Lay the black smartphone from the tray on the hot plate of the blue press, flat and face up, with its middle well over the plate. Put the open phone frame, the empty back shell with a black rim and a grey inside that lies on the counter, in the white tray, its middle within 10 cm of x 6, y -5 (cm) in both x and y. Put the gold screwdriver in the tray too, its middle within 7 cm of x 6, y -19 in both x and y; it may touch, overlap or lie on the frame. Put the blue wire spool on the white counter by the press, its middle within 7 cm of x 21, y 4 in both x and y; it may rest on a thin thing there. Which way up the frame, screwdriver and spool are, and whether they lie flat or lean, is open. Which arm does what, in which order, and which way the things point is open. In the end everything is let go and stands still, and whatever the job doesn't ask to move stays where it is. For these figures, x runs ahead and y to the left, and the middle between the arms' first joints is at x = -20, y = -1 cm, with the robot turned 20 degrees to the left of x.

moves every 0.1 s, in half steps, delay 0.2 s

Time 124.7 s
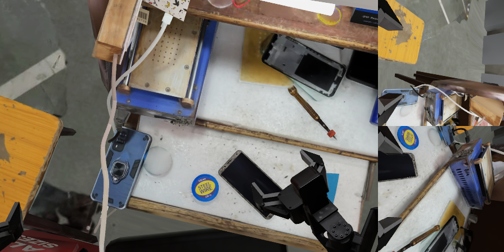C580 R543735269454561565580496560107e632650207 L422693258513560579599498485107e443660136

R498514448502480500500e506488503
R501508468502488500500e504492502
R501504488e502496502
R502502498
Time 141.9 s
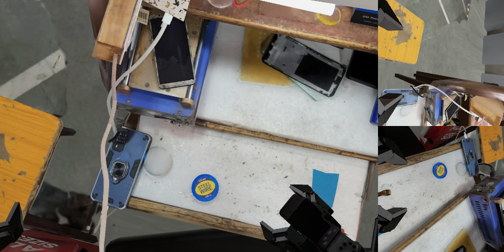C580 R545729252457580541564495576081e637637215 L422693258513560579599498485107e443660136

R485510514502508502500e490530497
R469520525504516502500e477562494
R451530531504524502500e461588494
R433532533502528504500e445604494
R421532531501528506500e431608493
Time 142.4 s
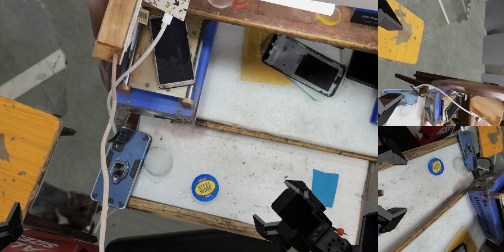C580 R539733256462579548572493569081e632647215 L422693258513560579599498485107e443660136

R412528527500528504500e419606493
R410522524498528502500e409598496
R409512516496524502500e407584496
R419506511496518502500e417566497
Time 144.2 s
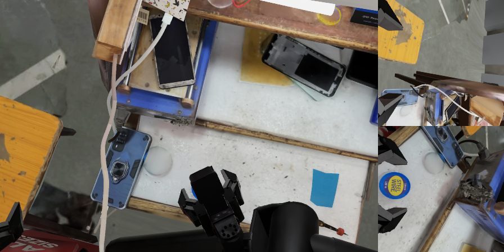C580 R510744264477579556590496543081e603678213 L422693258513560579599498485107e443660136

R500514496
R500510498500500500460
R500506498500500500460
R498502498500500502460
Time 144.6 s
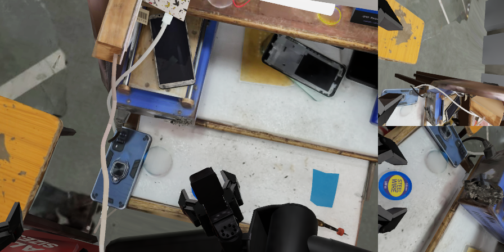C580 R510747264477580556590496543072e602679212 L422693258513560579599498485107e443660136

R498500498500500502460
R503476506500500500460
R506452515498500500460
R514434557498500502490
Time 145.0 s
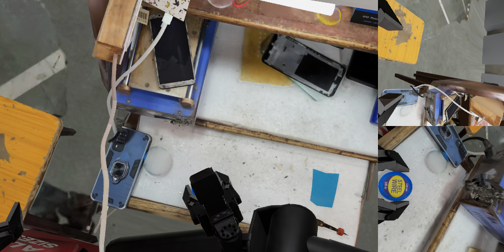C580 R510746263477580555590496543057e603678214 L422693258513560579599498485107e443660136

R524430590496500502490
R527434600498502502490
R523442588498502502490
R513468549
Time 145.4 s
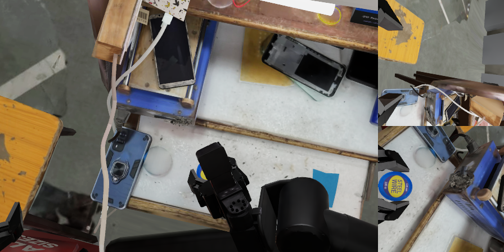C580 R513734276475582552590500543057e605676220 L422693258513560579599498485107e443660136

R507484525
hold
hold
hold
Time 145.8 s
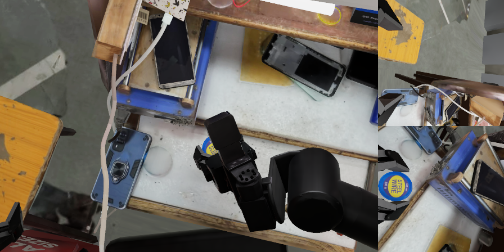C580 R515730282475582551590500543057e606674225 L422693258513560579599498485107e443660136

R511500531502500500490e499498506
R534500591e494498521
R557496637e487496532
R555490621e489498527
R529492561e494498515
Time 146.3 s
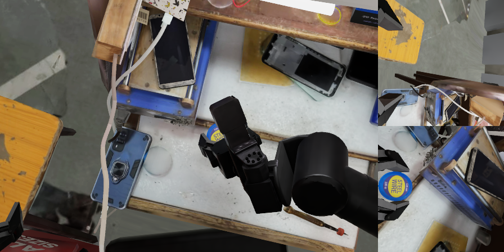C580 R520730296475582551589500545057e605674227 L422693258513560579599498485107e443660136

R504498516
hold
hold
hold
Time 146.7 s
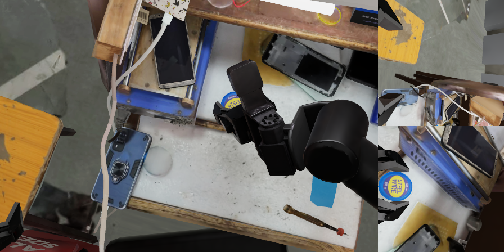C580 R524729303475582552590500543057e604674230 L422693258513560579599498485107e443660136

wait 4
R497506508
R494510517
R492516517
R492518515
R497518506
R500514502
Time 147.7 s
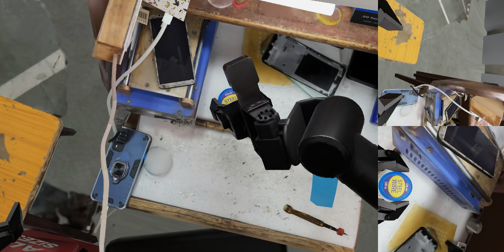C580 R522732306475582552590500543057e602674231 L422693258513560579599498485107e443660136

R500510500
R500506498
R502506498498500500516
R502506496498500500516
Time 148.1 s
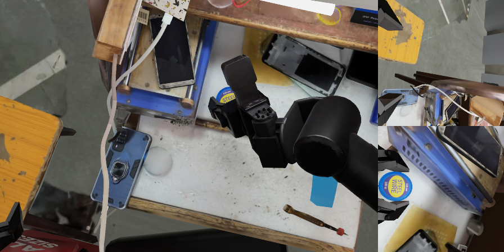C580 R522733307475581552590500543057e602675231 L422693258513560579599498485107e443660136

R502506496498500498514
R502502498500500498505
hold
hold
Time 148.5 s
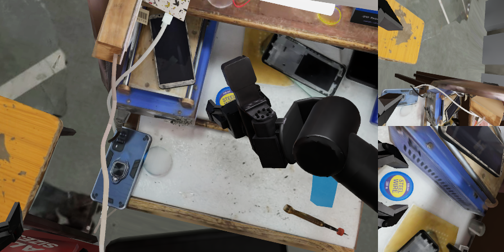C580 R522734307476582552590500543072e602674231 L422693258513560579599498485107e443660136

hold
R514480502502504502510
R527462505505508506510
R547456511509516507526
R559458510511520509521
R538478502507512505514
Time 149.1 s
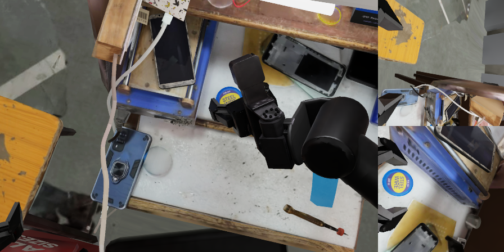C580 R527728308476579556593501538086e605673229 L422693258513560579599498485107e443660136

R514496499
hold
hold
hold
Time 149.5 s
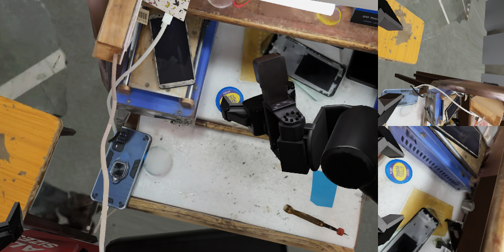C580 R532725309477577559594503533100e609673224 L422693258513560579599498485107e443660136

R500496504500502504500e497504494
R504490518505510513500e489516471
R518486532512520523500e478530442
R548490537515530529500e471536413
R590498531517538524500e466532391
R630510516516542516500e465522381
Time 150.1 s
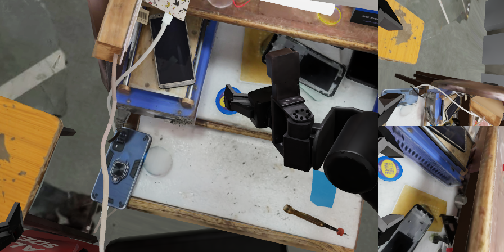C580 R536722315474568569596514522100e605676214 L422693258513560579599498485107e443660136

R648520494513538509500e468510385
R641524479508532501500e476500402
R596520476504520500500e483496435
R541510486502508500500e493498471
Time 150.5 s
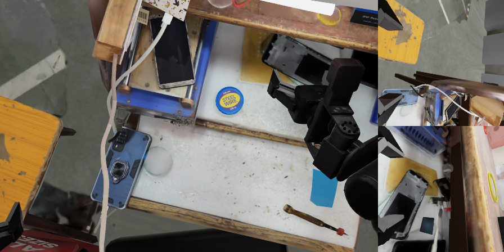C580 R562724317489559580598519499100e600680196 L422693258513560579599498485107e443660136

R512502495
hold
hold
hold
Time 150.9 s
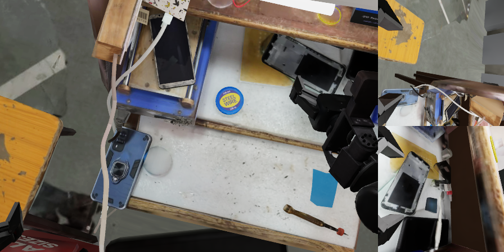C580 R568725315492558581598519496100e598679190 L422693258513560579599498485107e443660136

hold
R500510500
R500522500
R498532500
R498530500
R496528500
R494526503
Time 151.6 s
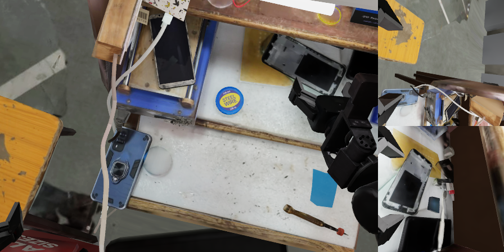C580 R568730315492558581598519496100e597680190 L422693258513560579599498485107e443660136

R484516502
R478506500
R473500495
R473500491
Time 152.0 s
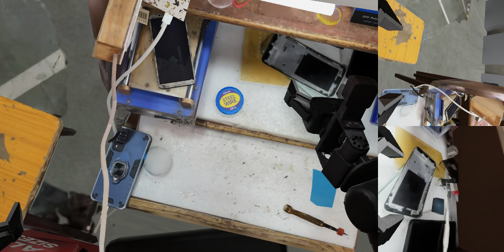C580 R565733315492558581598519496100e595681191 L422693258513560579599498485107e443660136

R471500489
R471500489
R471500491
R471500493e500500504
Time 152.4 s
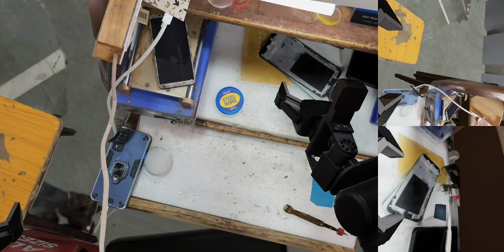C580 R560733314492558581598519496100e594681190 L422693258513560579599498485107e443660136

R471500493e503500508
R469500495
R486480501502496498500
R503458510504492498500
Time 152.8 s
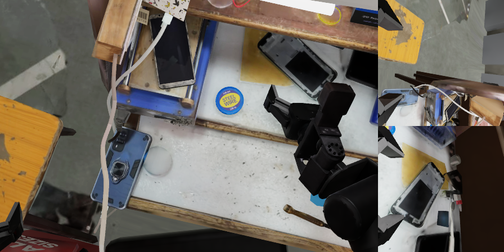C580 R555733312492558581598519496100e594681191 L422693258513560579599498485107e443660136

R516458522507480493500
R517470528511470491500
R520478532513468489500
R521480532513468489500
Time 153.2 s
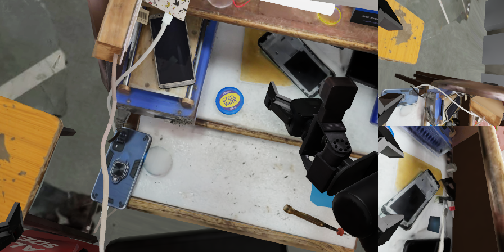C580 R555726315482554582598516510100e600679194 L422693258513560579599498485107e443660136

R520480532513468489500
R520480534515468486500
R520480532513468489500
R519482530511468489500
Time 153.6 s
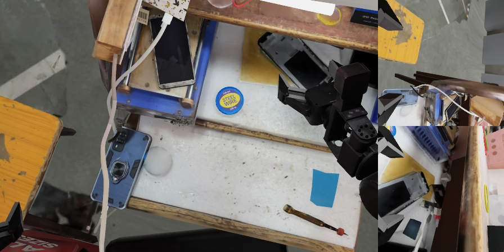C580 R558721321466548581594507535100e610674200 L422693258513560579599498485107e443660136

R514490521507482491500
R507498509
hold
hold
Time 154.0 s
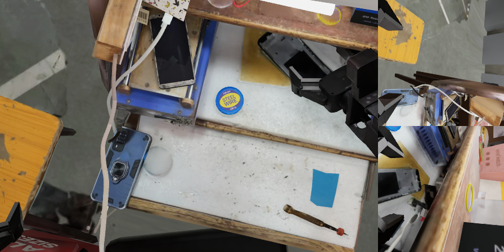C580 R560719325458546578588500548100e615670205 L422693258513560579599498485107e443660136

hold
R504512498498500498500
R505522493496498496500
R505526491494496497500
R505526493494496497500
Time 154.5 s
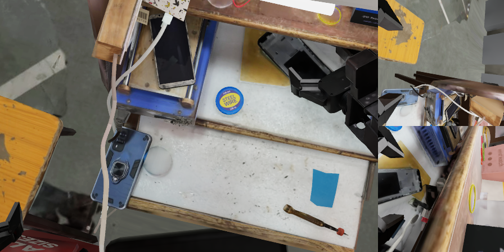C580 R561721325458547577588500548100e615670205 L422693258513560579599498485107e443660136

R506526495494498497500
R505526493494498497500
R505524493494496497500
R505526493494496497500
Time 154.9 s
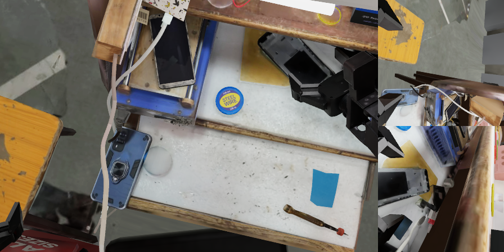C580 R562726323457551574587500550100e616670206 L422693258513560579599498485107e443660136

R506526495
R504526496
R500522496
R498516498
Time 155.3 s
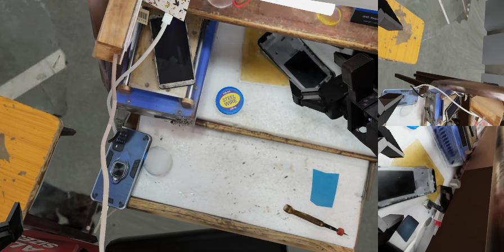C580 R563731322457554572586500552100e615670207 L422693258513560579599498485107e443660136

R498508500498500500460
R498504500500500500460
R498502500500500500460
R498502498500500500460
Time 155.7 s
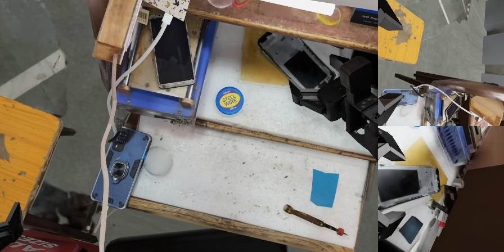C580 R563733322457555572586500552081e615671207 L422693258513560579599498485107e443660136

R496476496500498500460
R495450492500498500460
R482430466504484500490
R467428433506470497490
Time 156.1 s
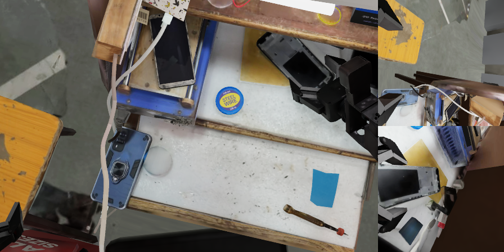C580 R563729321456555571585500552081e618668206 L422693258513560579599498485107e443660136

R459434414504462498490
R456434412504460498490
R464444423504466498490
R469454433504472500490
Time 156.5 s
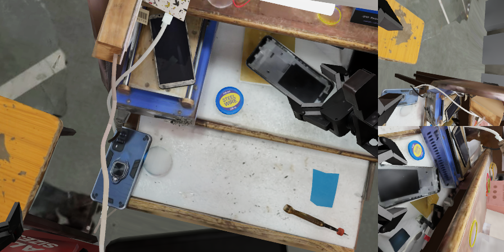C580 R555715306441554560570497571081e626658202 L422693258513560579599498485107e443660136

R482476462502486500490
R495492487
hold
hold
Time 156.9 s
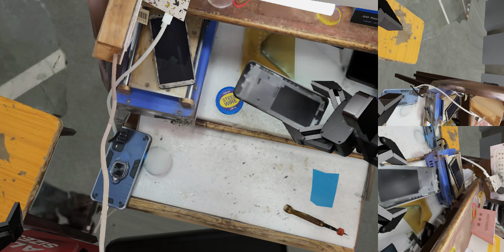C580 R551710298435553554561496579081e632650201 L422693258513560579599498485107e443660136

R498496502
R498496502
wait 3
R495514488e497502494
R481550452500498498490e491512477
R461592402498498496490e481522454
R438610356496496498490e473526438
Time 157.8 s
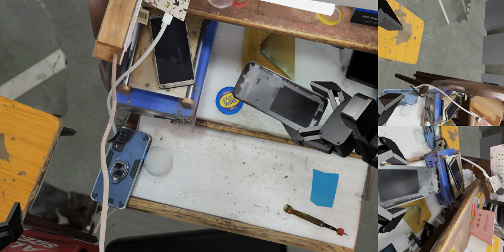C580 R550713295435553555561493579081e631651198 L422693258513560579599498485107e443660136

R422598335496492502490e471522433
R423570345494492505490e474516440
R444538391494494505490e482508460
R475514450e492504481
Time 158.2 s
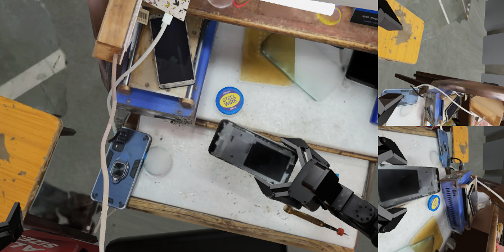C580 R537731267433553552557493582081e627655189 L422693258513560579599498485107e443660136

R495506488
hold
hold
hold
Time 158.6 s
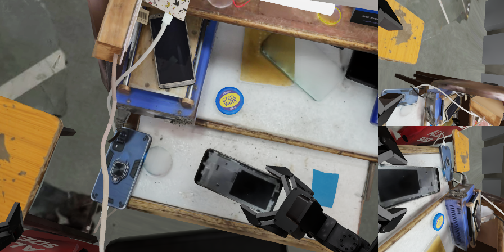C580 R534732261432553550556495582081e625656185 L422693258513560579599498485107e443660136

hold
R500510498
R500520498
R500528498
R498528500
R498526500
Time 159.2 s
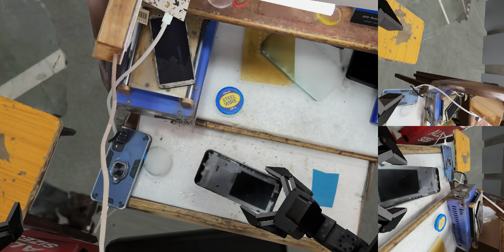C580 R534736261432553550556495583081e623657185 L422693258513560579599498485107e443660136

R500526500
R500526500
R500526500
R500526500
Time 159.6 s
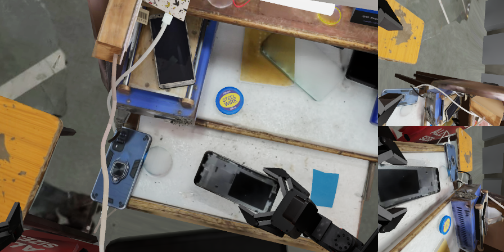C580 R534741261432553550556495583081e621661185 L422693258513560579599498485107e443660136

R500526500
R500516500
R498512500
R498512500
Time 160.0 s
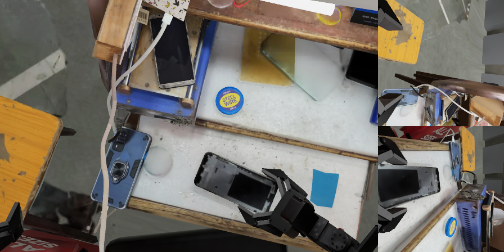C580 R534745261432553550556495582081e619663185 L422693258513560579599498485107e443660136

R500510498
R500504500
R500502498500500500514
R500502498500500500513
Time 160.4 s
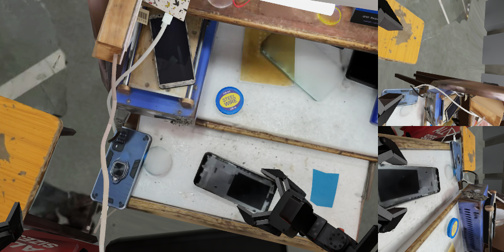C580 R533747261432553550556495582081e618664185 L422693258513560579599498485107e443660136

R500502498500500500512
R502504498
hold
hold
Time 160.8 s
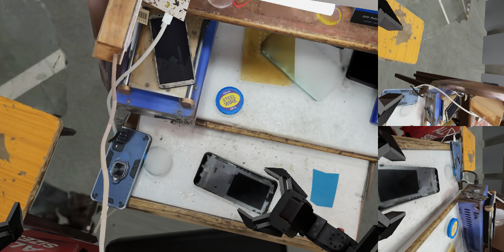C580 R533747261431553550556495583093e618664185 L422693258513560579599498485107e443660136

hold
R500482500
R500464500
R500450502
R502446500
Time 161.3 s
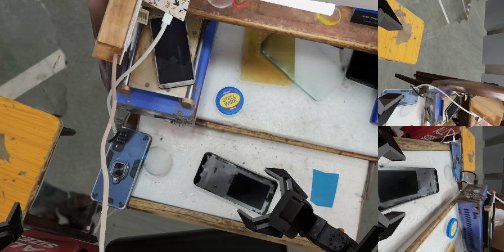C580 R533744261432553550556495582093e619662185 L422693258513560579599498485107e443660136

R502466500
R502488498
hold
hold
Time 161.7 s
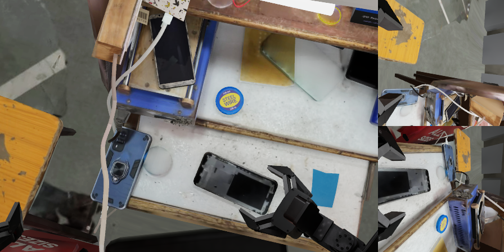C580 R533737261431553550556495583093e623658184 L422693258513560579599498485107e443660136

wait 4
R511484493
R522466484
R539442470500500500510
R548428461500500500510
